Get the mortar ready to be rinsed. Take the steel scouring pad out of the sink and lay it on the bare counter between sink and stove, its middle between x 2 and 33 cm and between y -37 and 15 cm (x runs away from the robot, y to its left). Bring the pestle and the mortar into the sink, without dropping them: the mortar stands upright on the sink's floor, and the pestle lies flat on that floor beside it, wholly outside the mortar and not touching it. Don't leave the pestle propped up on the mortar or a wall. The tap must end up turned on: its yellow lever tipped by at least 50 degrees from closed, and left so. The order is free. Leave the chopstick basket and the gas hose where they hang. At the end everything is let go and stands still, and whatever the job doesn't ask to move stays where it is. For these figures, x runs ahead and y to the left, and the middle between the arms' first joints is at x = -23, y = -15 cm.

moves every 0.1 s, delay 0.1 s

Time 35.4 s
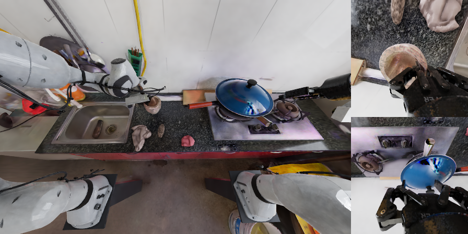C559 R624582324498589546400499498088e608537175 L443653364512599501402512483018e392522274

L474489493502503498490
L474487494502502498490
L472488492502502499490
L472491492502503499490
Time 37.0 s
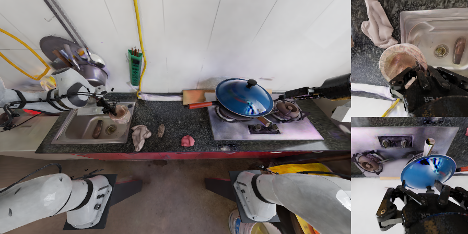C559 R624582324498589546400499498088e608537175 L388654343512599499401512498018e385513254

L471503497502502498490
L472508500
L473512501501501498490
L477517505501501497490
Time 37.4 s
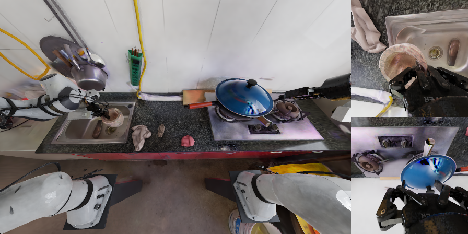C559 R624582324498589546400499498088e608537175 L375659340514599499401514500018e381514256

L478519507502501497490
L483522511502500497490
L487524511501500497490
L490525513501499496490
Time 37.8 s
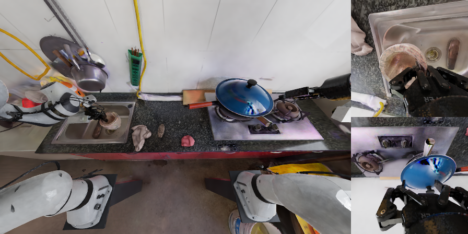C559 R624582324498589546400499498088e608537175 L366670340517598498402517501018e374518266

L491526514502499496490
L493526514502499497490
L496527513501499497490
L498525512
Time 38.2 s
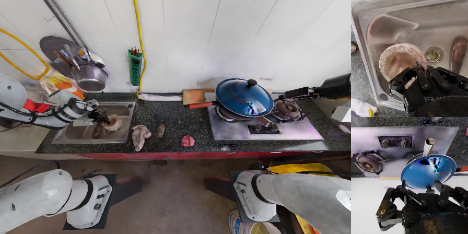C559 R624582324498589546400499498088e608537175 L362684342522598499402522500018e366526277

L499520510
L499514509502499499490
L501509507
L501507507
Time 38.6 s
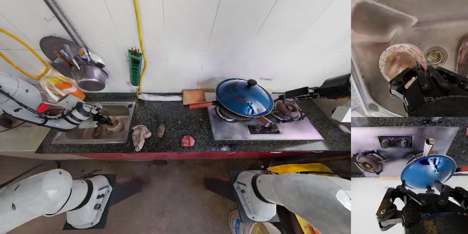C559 R624582324498589546400499498088e608537175 L361695343523597499403523499018e361534285

L501505506
L502502507
L502501506
L502500506
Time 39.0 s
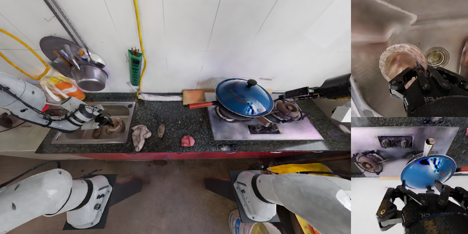C559 R624582324498589546400499498088e608537175 L361699344523597499403523499018e359538287

L501500506
L501499507
L501500507
L502498506
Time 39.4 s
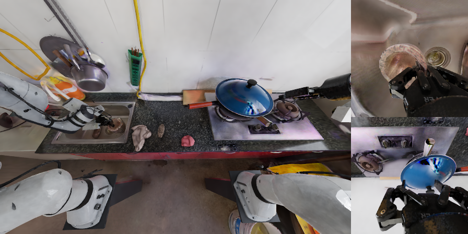C559 R624582324498589546400499498088e608537175 L361701344523597499403523499018e359539289

L502496505
L501493506
L501492506
L501494503
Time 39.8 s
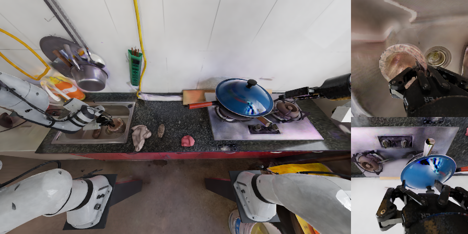C559 R624582324498589546400499498088e608537175 L361702345523597500403523499018e358540289

L501498500
hold
hold
hold
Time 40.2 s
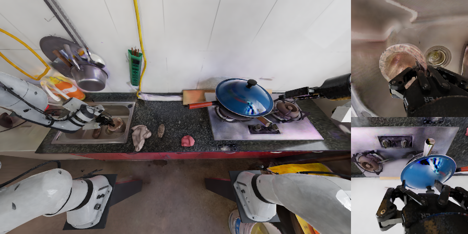C559 R624582324498589546400499498088e608537175 L361701345524597500403524499018e358539288

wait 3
L501503501
L502505502500500499490
L501508502
L500508501
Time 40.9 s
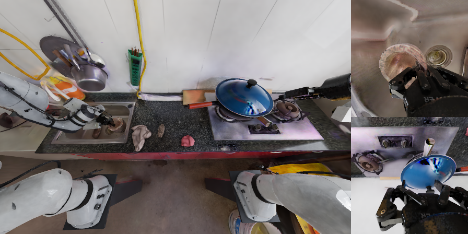C559 R624582324498589546400499498088e608537175 L362702345524597500403524499018e358540289

L499506500
L500504500
L500503501
L500504501
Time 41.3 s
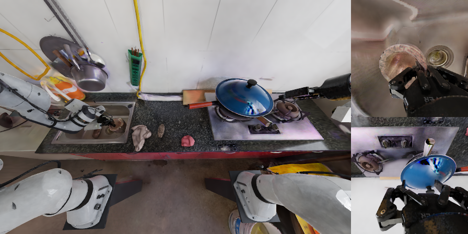C559 R624582324498589546400499498088e608537175 L362704345525597500403525499018e357542290

L500505500
L500505500
L500504501
L500504501
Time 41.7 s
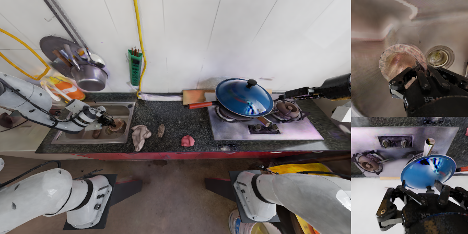C559 R624582324498589546400499498088e608537175 L362705345525597500403525499018e357543291

L500504500
L500505500
L500500500
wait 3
L500500500500500500527
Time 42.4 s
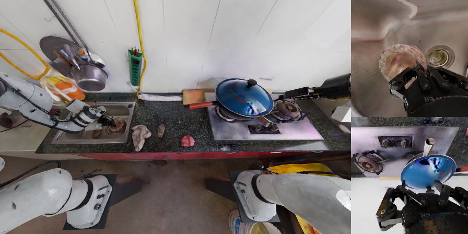C559 R624582324498589546400499498088e608537175 L362706346525597500403525499018e356543291

L500500500500500500527
L500500500500500500527
L501504497499500500519
L499506497500500501510
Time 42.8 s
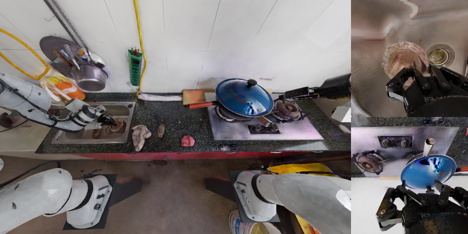C559 R624582324498589546400499498088e608537175 L362704346525597500403525499040e357542290

L498504500
L500501500
hold
hold
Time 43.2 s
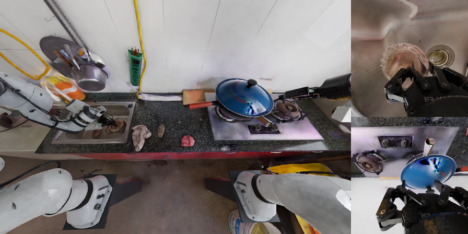C559 R624582324498589546400499498088e608537175 L362705346524597500403524499046e357542290

L494483499
L489465499
L480449495503499499496
L474448492506498499500
L468456488509497499491
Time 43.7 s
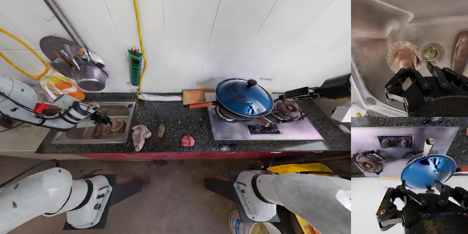C559 R624582324498589546400499498088e608537175 L355691346524597504403524499043e359533281

L467459488510497499493
L466460490512497499489
L463460492512497498493
L466466496511497498491
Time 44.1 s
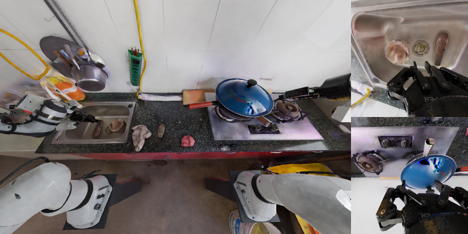C559 R624582324498589546400499498088e608537175 L339673342524595520403525498030e358522266

L469472500509498498495
L473479503508498499493
L472481504508498499500
L472483505508498499494
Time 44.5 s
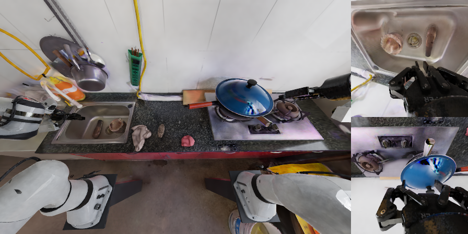C559 R624582324498589546400499498088e608537175 L325662342525591533404527498021e359519258

L472484507508498498500
L470485509508498498492
L469487510508499499500
L470489511508499499493
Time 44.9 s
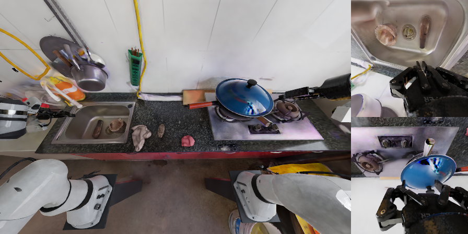C559 R624582324498589546400499498088e608537175 L312655345525586544404529498013e356519255

L470489513508498498500
L470490514507498498493
L470490516507499499500
L473491520506499499495
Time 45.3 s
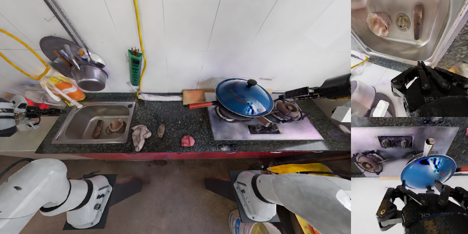C559 R624582324498589546400499498088e608537175 L299650350525581553405531499006e349522255

L474492522505499499500
L476494526504499499500
L478496528503500499500
L481497530
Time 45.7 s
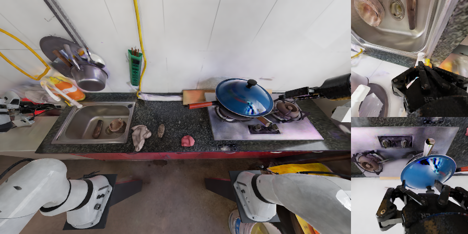C559 R624582324498589546400499498088e608537175 L289647359525577559405532500002e342527258

L483499529501500499500
L491499519501499500490
L494500516
L494499515
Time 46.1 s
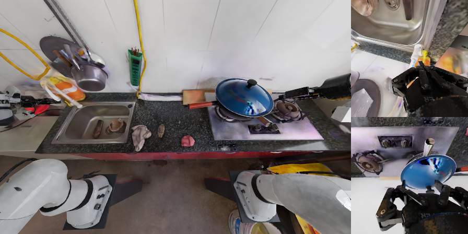C559 R624582324498589546400499498088e608537175 L283647369526576560405532500001e337533262

L492499519
L493502514
L495500510
L497499509
